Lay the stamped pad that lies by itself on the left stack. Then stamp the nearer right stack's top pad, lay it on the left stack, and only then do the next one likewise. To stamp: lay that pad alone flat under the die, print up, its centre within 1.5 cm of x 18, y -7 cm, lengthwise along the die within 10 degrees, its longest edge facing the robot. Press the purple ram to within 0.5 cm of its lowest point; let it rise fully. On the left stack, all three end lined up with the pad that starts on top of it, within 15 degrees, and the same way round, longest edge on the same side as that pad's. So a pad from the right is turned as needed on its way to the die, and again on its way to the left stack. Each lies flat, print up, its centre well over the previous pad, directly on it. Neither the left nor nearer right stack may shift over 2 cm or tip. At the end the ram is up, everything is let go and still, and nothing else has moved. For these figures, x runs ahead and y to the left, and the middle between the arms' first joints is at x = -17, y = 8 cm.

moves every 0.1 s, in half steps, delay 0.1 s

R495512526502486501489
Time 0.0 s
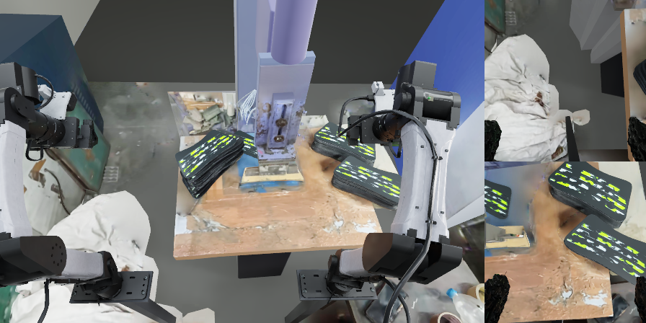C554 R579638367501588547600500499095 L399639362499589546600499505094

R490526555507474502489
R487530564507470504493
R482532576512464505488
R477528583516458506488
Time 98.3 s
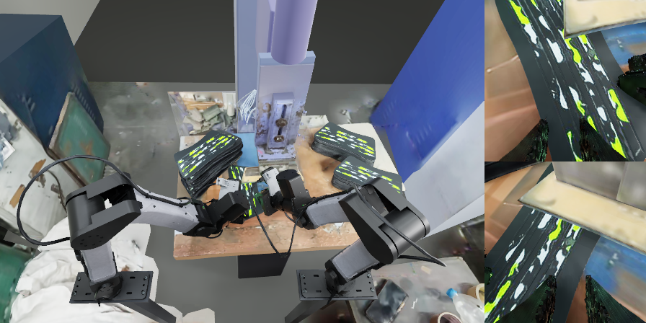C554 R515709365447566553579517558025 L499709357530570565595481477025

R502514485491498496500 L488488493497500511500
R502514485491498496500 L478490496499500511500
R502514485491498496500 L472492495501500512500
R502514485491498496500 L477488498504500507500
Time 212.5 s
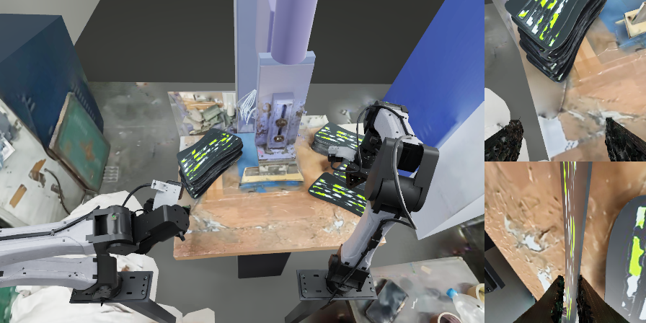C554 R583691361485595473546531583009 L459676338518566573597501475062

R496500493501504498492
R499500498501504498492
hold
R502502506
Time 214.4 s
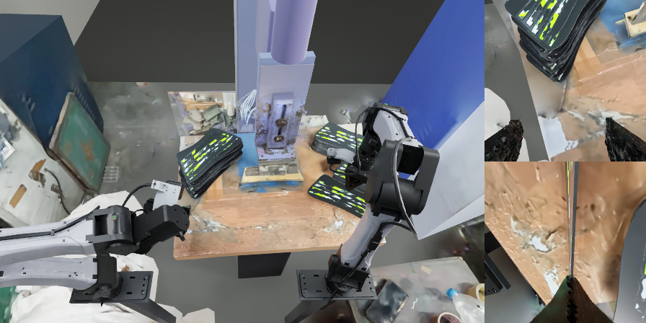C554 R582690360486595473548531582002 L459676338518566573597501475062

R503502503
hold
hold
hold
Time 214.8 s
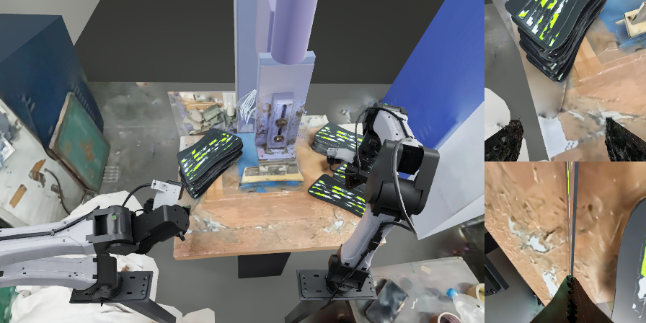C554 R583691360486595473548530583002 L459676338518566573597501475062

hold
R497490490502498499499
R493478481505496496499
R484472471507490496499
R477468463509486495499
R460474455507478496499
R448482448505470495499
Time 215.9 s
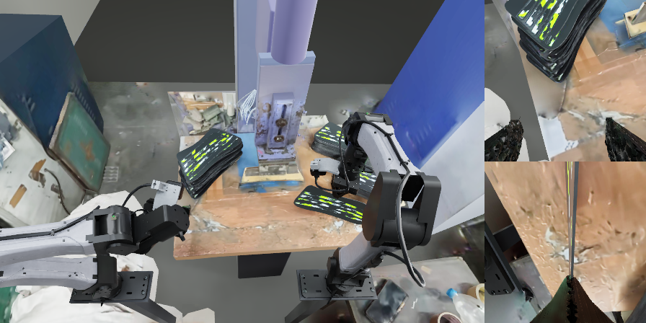C554 R567684348493598480528521594002 L459676338518566573597501475062

R441498469505480495499
R446500471505482495499
R443500472507484494499
R438502472507484496499
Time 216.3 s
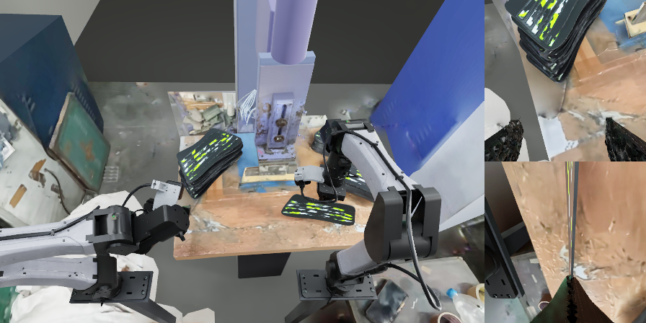C554 R557683344497598482517519597002 L459676338518566573597501475062

R450504478505488496499
R445504480506488498499
R437504482506488498499
R441506483506490498499
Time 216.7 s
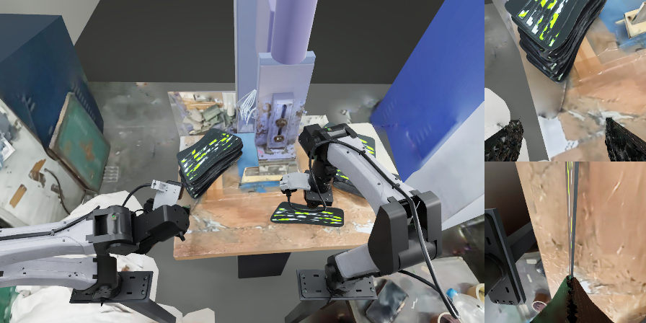C554 R549683340500599483508517598002 L459676338518566573597501475062

R437506484506488500499
R443506489506492500499
R445506490506490500499
R449508496504492501499
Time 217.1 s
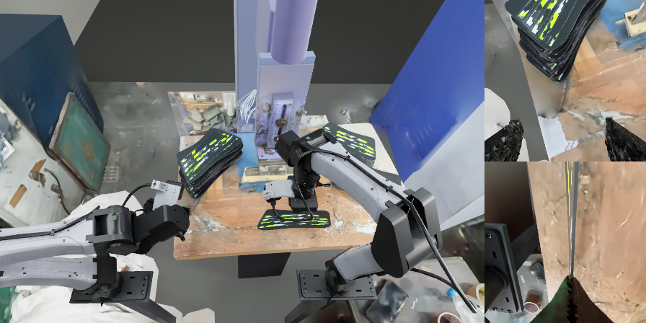C554 R538684336502599486497514599002 L459676338518566573597501475062

R457508502504494501499
R460508507
R463506508504496501499
R466506512
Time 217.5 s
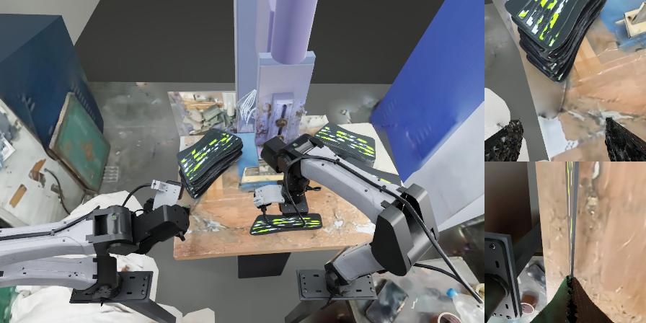C554 R533685334503599486493514599002 L459676338518566573597501475062

R468504513
R469504515
R469504515
R469506515
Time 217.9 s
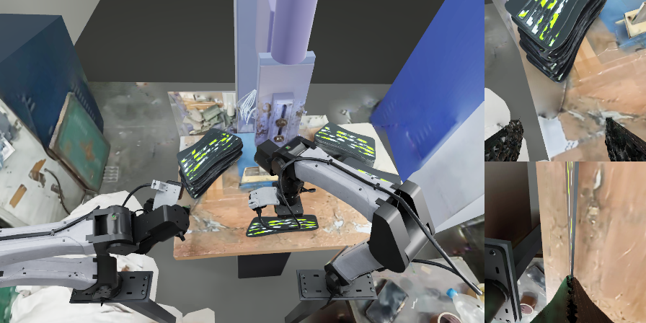C554 R530686334504599486492514599002 L459676338518566573597501475062

R473504516
R478500517
R481498516
R483498515
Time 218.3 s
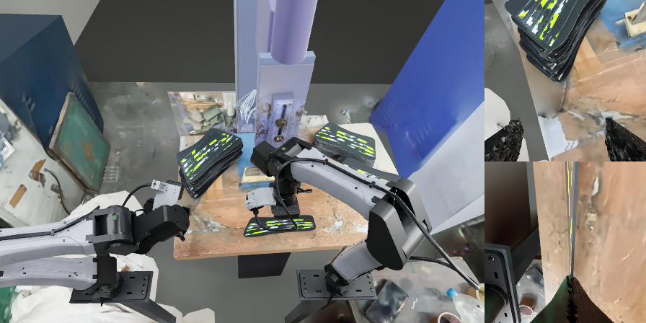C554 R529687334504599487493513599002 L459676338518566573597501475062

R485498513
R485498513
R485498513
R485498513
R485498513
R486498510
R491500507
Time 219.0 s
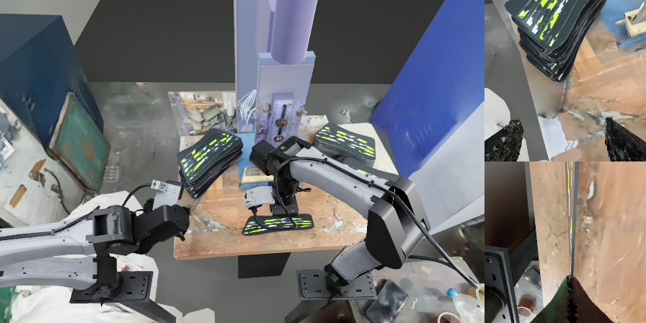C554 R527687335503599488493512599002 L459676338518566573597501475062

R495500504
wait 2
R499502502
R499506502
R499508502
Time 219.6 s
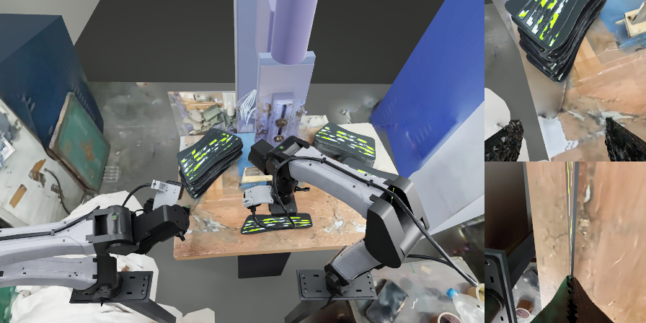C554 R527687336503599488493512599002 L459676338518566573597501475062

R500510500
R501514498
R503516497
R505518495
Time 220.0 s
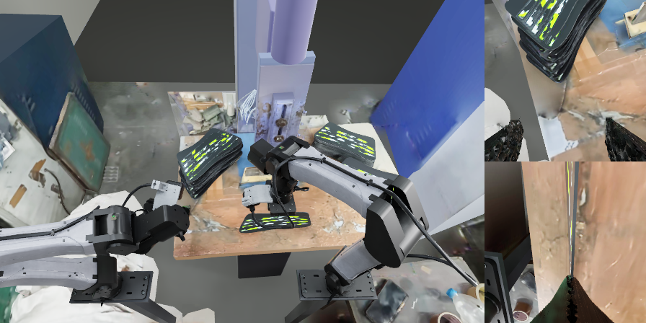C554 R526687337501599490492510599002 L459676338518566573597501475062

R506522492
R510524491
R511526489495500495499
R511524489495500495499
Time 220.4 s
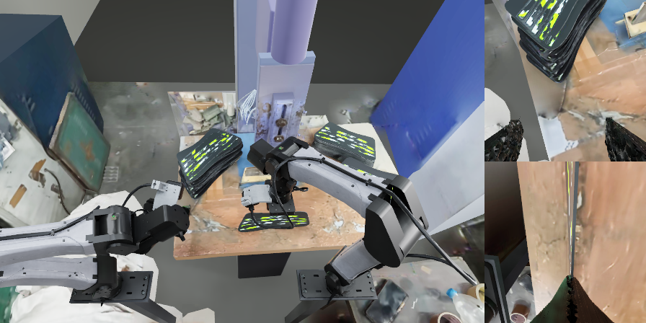C554 R526688337501600490492510599002 L459676338518566573597501475062

R509524489495500497499
R509524489
R511526489
R509524489
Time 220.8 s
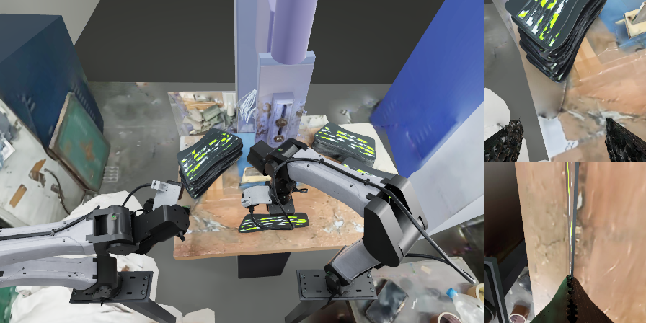C554 R526690337501600491492510599002 L459676338518566573597501475062

R509524489495500497499
R500500500500500500499
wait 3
R504504507499500498514
R507508517501500496507
R506512529505500496510
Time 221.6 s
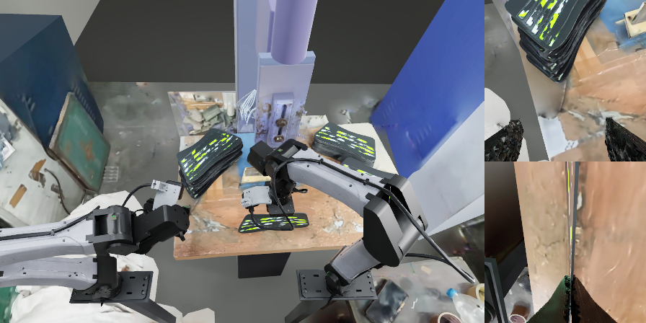C554 R526690337501600490492510599007 L459676338518566573597501475062

R503514541508498498500
R503518547513498501521
R504524551515498500517
R505532546516496500526
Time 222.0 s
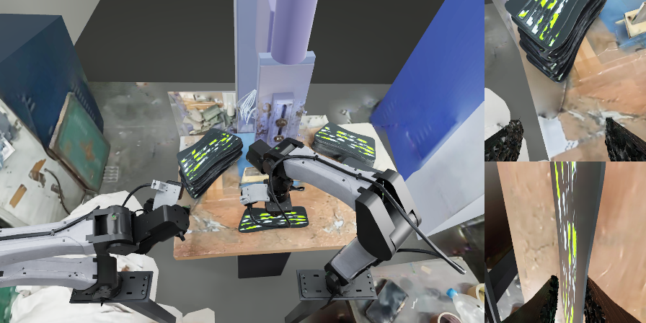C554 R525692341501600492494508599026 L459676338518566573597501475062

R509542539514496498518
R512550528512496497527
R516556519509496495518
R516556512509496495526
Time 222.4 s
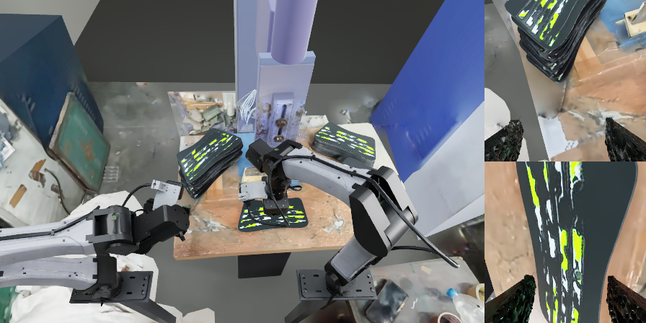C554 R523698346499600499494501600064 L459676338518566573597501475062

R515556510509496495517
R515554508507496496518
R513552509507496496510
R513544509507496496510
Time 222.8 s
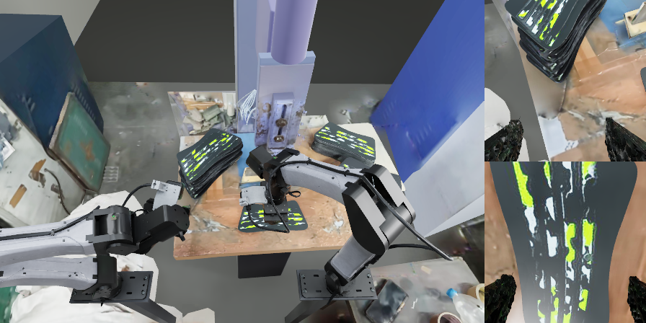C554 R524704347499600501494499600087 L459676338518566573597501475062

R513538509507496496505
R513526515509496495500
R514520519509498495500
R516504514511498495500
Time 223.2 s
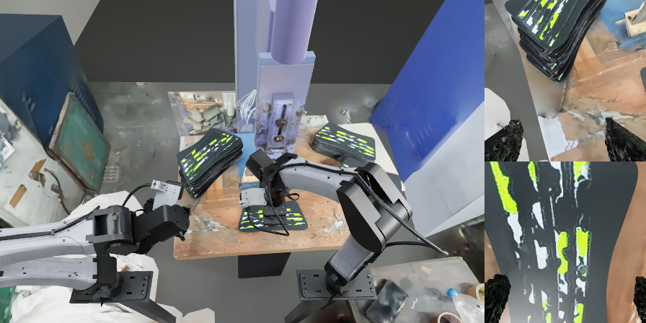C554 R523707349498600505494495600093 L459676338518566573597501475062

R516490506513496494500
R519474501513496494500
R518458499515498496500
R517462493518510503500
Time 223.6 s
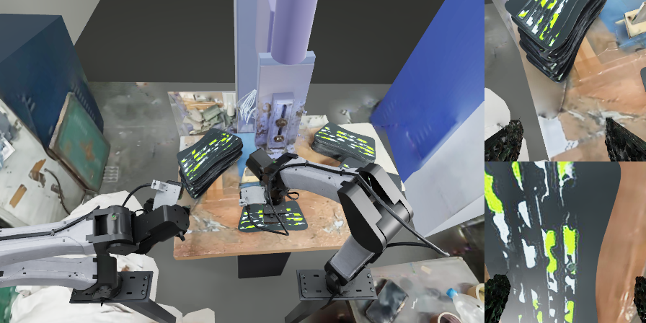C554 R523705351498599510493490599093 L459676338518566573597501475062

R517474487517522508500
R522490481516534514500
R519500480517542516500
R512500484519546522500
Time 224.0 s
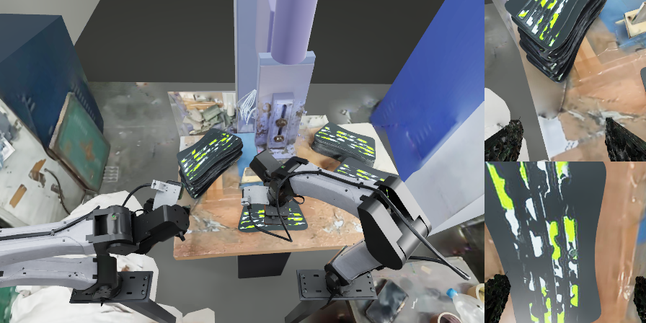C554 R525702347494598517506484599093 L459676338518566573597501475062

R506496490522548525500
R504496491524550527496
R504496491524552527500
R504496491525554528500
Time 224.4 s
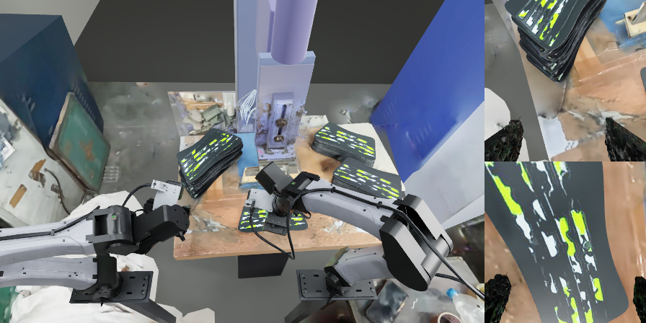C554 R526702343488596526528478594090 L459676338518566573597501475062

R504496493525556528500
R507494494525556530500
R506494498525556530500
R508494500525558530500
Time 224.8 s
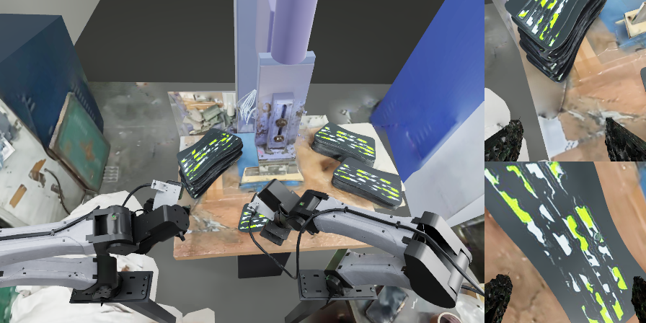C554 R526702339484592535548476584090 L459676338518566573597501475062

R508494500525558530500
R510492499525558530495
R510490499526560532495
R513490501528562532500
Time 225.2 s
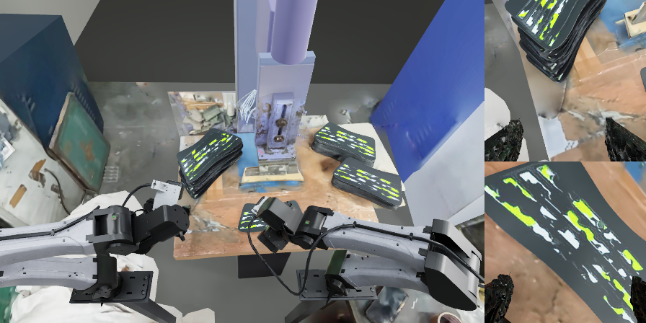C554 R525702335482586547570477568086 L459676338518566573597501475062

R515492500528562534500
R519492501528562534500
R521490502528564534500
R522490504528564534500
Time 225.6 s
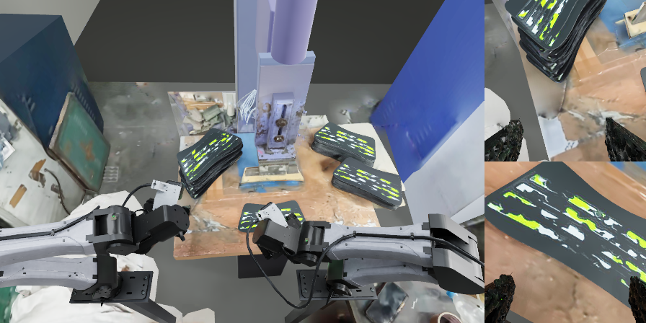C554 R524701331482579559586484548086 L459676338518566573597501475062

R529494507526564528500
R532494510526564528494
R531488514529562529494
R524490518525548524500
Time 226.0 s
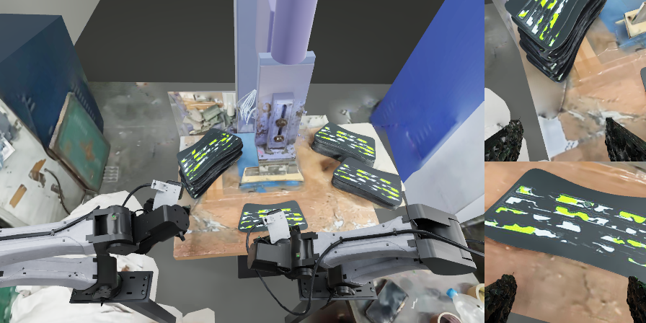C554 R526703328490573568597492523081 L459676338518566573597501475062

R516490520522534519500
R514494521518522512500
R511498518516512506500
R509502516516508504500
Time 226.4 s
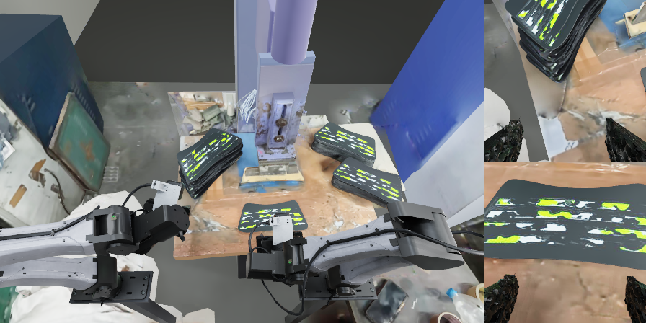C554 R527704329495570571599497510081 L459676338518566573597501475062

R509506516516506504500
R511506516515504502500
R514502515515504500500
R514498515514502498500
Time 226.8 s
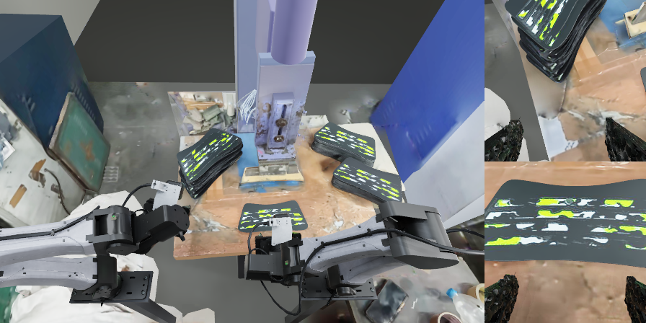C554 R526705329494569572600500508081 L459676338518566573597501475062

R516496514514502498500
R517496516513502496500
R519496516513502496500
R519496516513502496500
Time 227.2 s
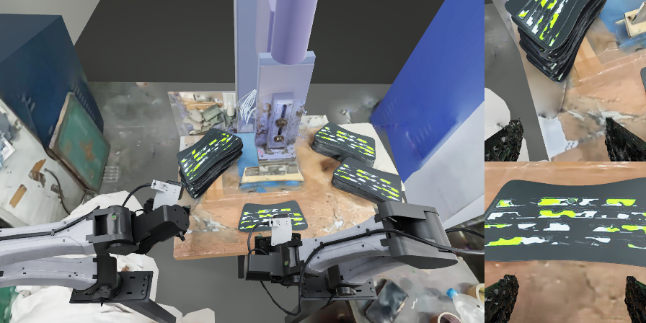C554 R525705329494569572600501508081 L459676338518566573597501475062

R519496516513502496500
R519496516513502496500
R519496516513502496500
R519496516513502496500
R516496512512502497500
R509494510508500498500
R504494505
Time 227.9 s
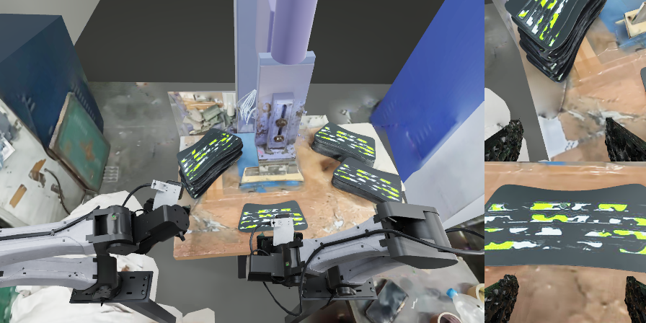C554 R527705330495566575600499508081 L459676338518566573597501475062

R503496503
R503496503
R503498503
R503498503
R503498503
R503498503
R502496501
R502496501
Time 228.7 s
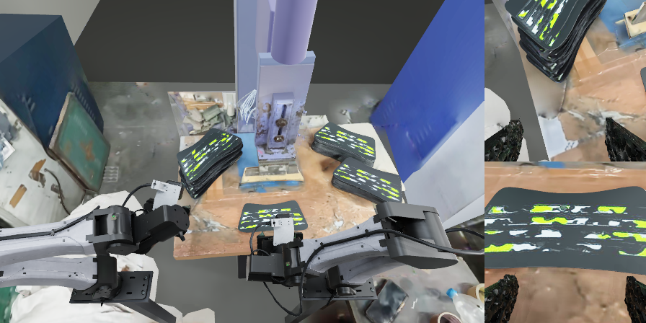C554 R527705331495565575600499508081 L459676338518566573597501475062

R503496503
R503496503
R503498503
R502496501
R499506498
R495518495504500499500
R494524493
R495526495
R496520499
R496518501
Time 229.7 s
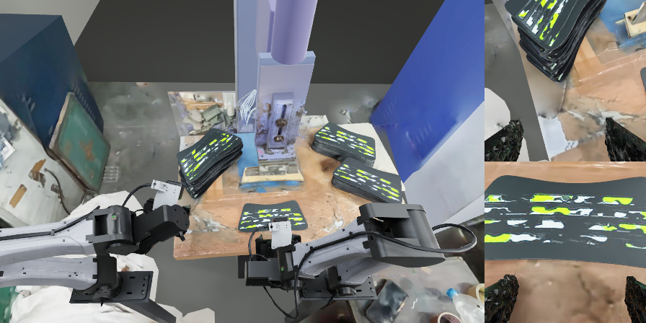C554 R527709330496565576600497508081 L459676338518566573597501475062

R499514502
R502516501
R504514507
R506514513495500495500
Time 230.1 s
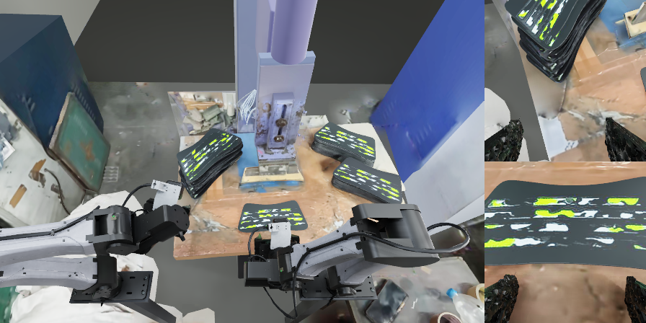C554 R526709331494562578600500507081 L459676338518566573597501475062

R504514522495500495500
R503514526492498494500
R502514529492496494500
R500514529490494494500
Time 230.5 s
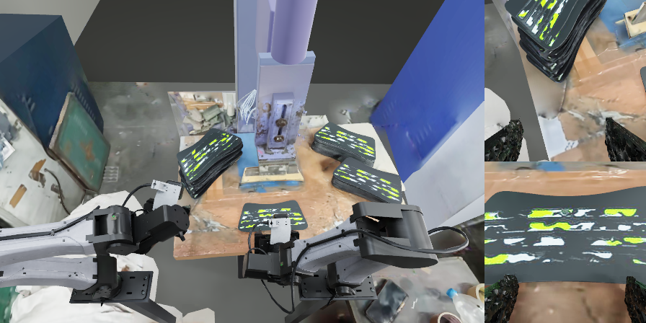C554 R526709335496561579600500504081 L459676338518566573597501475062

R500514531490492494500
R498514532488492495500
R498514530488490495500
R495514528488488495500
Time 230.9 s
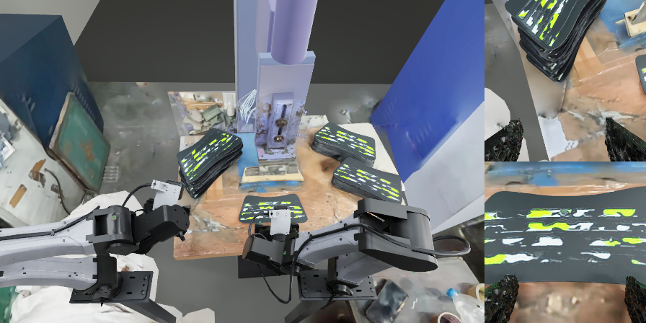C554 R527709342499561579600500502081 L459676338518566573597501475062

R496514522490488494500
R495514518490488494500
R495514512491488496500
R495516512491488496500
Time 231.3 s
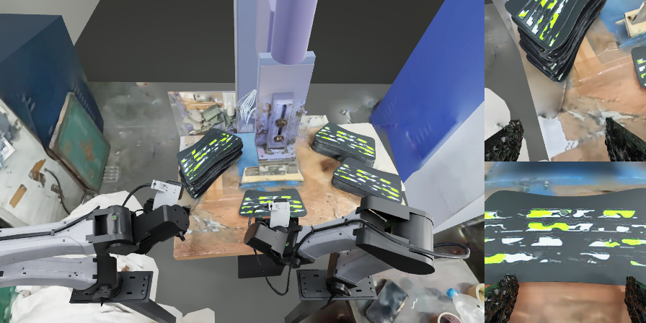C554 R527709347498561579600499503081 L459676338518566573597501475062

R495516512491490496500
R495516512489490497500
R496516509489490497500
R495516505491490496500
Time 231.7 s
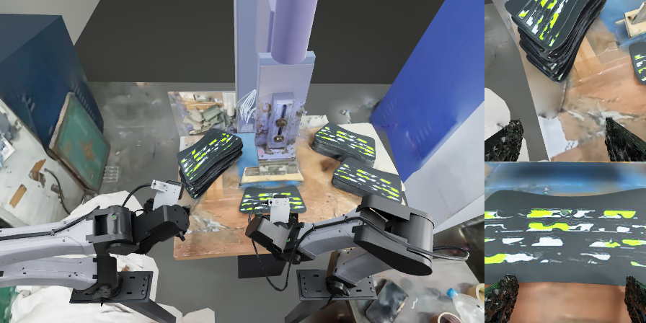C554 R527709349498562579600499504081 L459676338518566573597501475062

R496516499491492498500
R495516495491492498500
R496516495491492498500
R496516495491492498500
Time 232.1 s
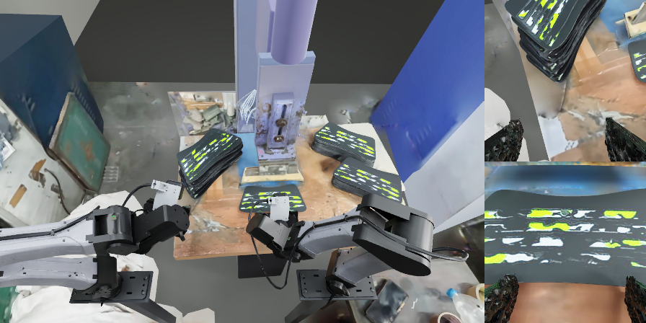C554 R527709350498562579600498504081 L459676338518566573597501475062

R496516495491492498500
R496516495491492498500
R496516495491492498500
R496516493491494498500
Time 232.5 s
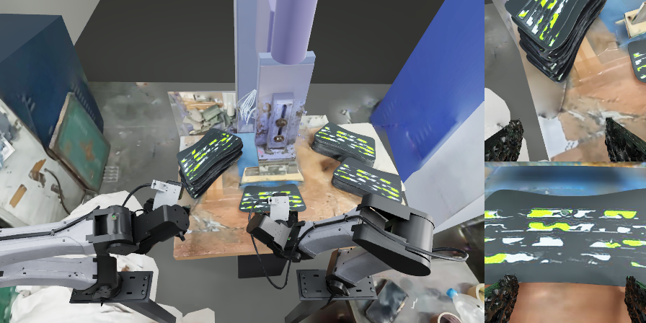C554 R527709350497561579600498505081 L459676338518566573597501475062

R496516493491494498500
R498516492491494498500
R498516509491494498500
R499516527493492498500
R499514540493492498500
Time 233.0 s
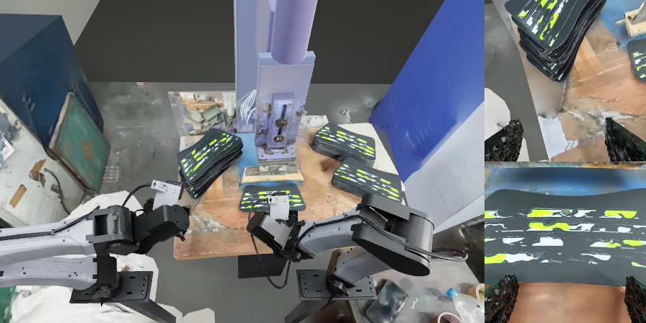C554 R527709352497561579600499505081 L459676338518566573597501475062

R497514542495490497500
R494514539495488497500
R489514536497486497500
R489512534496486495500
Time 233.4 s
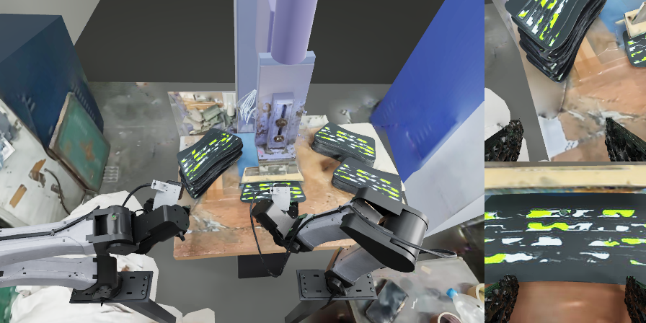C554 R528709360497560580600500504081 L459676338518566573597501475062

R489514528495488495500
R489514520493488496500
R488514516493488496500
R489514513492490494500
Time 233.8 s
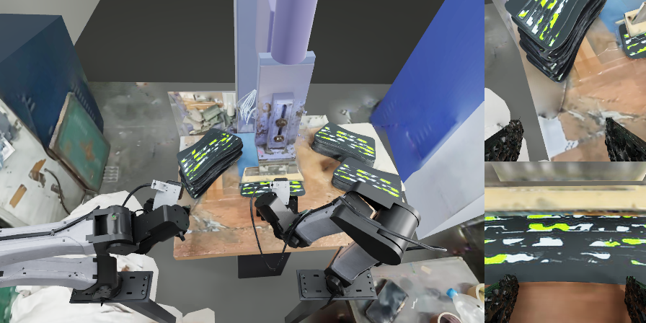C554 R528709364496559581600500505081 L459676338518566573597501475062

R490514515493490496500
R491514511493490496500
R491514513493492496500
R489514513493492496500
